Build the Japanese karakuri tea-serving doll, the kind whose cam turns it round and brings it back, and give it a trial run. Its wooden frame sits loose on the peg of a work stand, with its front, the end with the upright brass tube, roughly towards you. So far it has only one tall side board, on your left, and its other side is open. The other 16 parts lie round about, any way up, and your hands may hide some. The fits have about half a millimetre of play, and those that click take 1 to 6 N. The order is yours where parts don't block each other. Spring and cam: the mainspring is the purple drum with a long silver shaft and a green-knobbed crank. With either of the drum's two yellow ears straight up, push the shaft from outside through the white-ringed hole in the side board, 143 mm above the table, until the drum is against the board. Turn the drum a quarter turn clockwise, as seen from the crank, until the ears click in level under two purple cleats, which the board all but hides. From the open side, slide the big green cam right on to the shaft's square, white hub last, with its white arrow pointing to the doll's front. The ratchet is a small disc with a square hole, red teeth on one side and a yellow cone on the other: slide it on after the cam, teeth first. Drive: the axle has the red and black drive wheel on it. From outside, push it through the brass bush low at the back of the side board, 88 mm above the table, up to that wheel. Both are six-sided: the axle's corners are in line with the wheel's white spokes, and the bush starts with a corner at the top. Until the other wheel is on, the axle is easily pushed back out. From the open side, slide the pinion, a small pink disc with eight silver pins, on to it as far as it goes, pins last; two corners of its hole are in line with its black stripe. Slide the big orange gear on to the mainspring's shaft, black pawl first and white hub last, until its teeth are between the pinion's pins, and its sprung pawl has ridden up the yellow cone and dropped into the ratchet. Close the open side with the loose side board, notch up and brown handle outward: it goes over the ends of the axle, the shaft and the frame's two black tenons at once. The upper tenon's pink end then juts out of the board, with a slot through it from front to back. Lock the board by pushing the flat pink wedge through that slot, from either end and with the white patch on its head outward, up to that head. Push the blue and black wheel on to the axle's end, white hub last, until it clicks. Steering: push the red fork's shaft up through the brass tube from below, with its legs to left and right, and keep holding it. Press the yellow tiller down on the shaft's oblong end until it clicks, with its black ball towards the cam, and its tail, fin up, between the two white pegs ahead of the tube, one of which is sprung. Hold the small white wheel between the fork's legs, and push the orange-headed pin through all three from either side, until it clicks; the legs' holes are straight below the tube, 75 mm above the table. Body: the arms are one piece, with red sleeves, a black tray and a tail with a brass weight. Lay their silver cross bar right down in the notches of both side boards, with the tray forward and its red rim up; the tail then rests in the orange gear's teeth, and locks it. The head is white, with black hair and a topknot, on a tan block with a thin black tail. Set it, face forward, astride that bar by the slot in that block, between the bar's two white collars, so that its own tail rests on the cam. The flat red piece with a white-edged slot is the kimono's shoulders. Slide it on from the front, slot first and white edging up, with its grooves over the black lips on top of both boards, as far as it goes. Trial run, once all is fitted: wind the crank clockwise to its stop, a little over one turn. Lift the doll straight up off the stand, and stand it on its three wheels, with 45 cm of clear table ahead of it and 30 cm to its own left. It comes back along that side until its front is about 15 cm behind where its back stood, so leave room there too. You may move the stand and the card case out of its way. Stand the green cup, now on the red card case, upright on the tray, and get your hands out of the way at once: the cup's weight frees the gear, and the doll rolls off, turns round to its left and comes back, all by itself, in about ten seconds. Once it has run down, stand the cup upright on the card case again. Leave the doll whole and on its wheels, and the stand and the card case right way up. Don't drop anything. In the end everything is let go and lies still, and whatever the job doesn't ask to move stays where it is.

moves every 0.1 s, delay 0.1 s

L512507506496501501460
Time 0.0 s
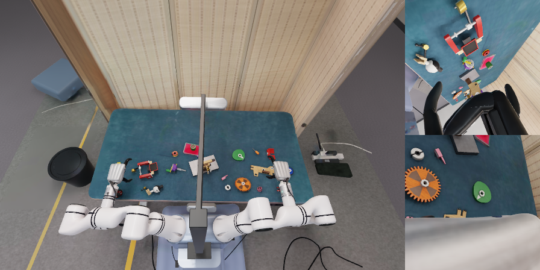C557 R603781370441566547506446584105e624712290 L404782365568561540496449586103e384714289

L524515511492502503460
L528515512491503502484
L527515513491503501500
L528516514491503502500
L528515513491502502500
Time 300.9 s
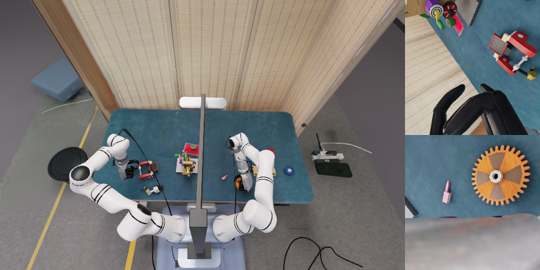C557 R561806352475593528569537437040e578718345 L414777370534556575441575470026e395685315

R528503499500492491500e498494502
R527503498500491491500e498494502
R532504500500489490500
R527503500500492492500
R526505499501492492500
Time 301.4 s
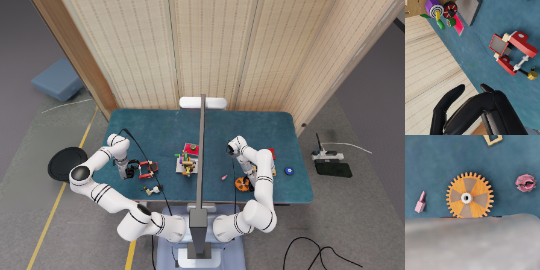C557 R578807352488596524584523451040e578717345 L415776370534556575441575471026e395685315

R531508498501489490500
R523506498500491492500
R518508497501492493500
R519510498502492493500
R517510496501492494500
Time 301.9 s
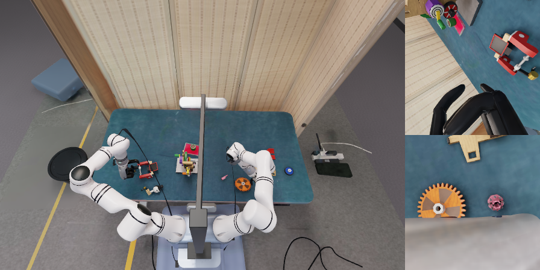C557 R591811351499597525593510465040e579719344 L415776370534556575441575471026e395685315

R510506498501495496500
R507507497501496497500
R508508498502496497500
R507508497501496497500
R505506498501496497500
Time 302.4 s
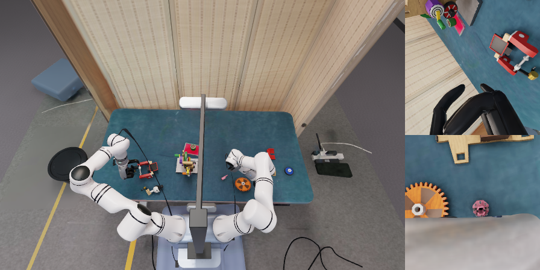C557 R596814350504596528596504473040e579722343 L415776370534556575441575471026e395685315

R504506497501497498500
R505506497501497498500
R505506498501497498500
R504505498500497498500
R502503498
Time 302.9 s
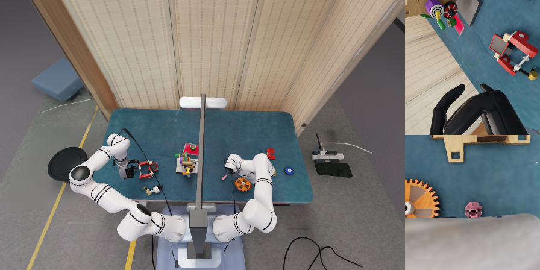C557 R598817350507595530598500479041e578724343 L415776370534556575441575471026e395685315

hold
hold
hold
R500509502
R501515504
R501514505
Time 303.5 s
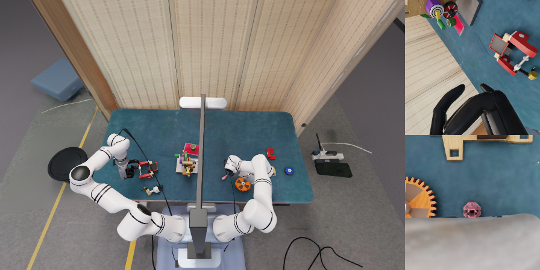C557 R598819350507595530598500479041e577726343 L415776370534556575441575471026e395685315

R502511504
R501509503
R500508503
R500507503
R501506503
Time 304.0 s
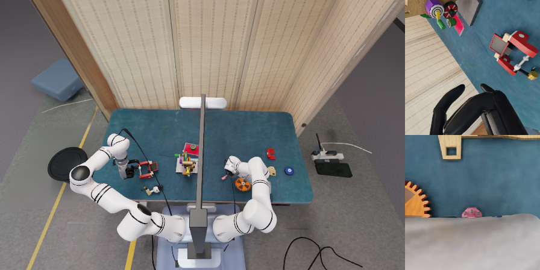C557 R598825351507595530598500479041e574730342 L415776370534556575441575471026e395685315

R501506503
R500504502
R500502502
R501501501500500501488
R500500501500500501488
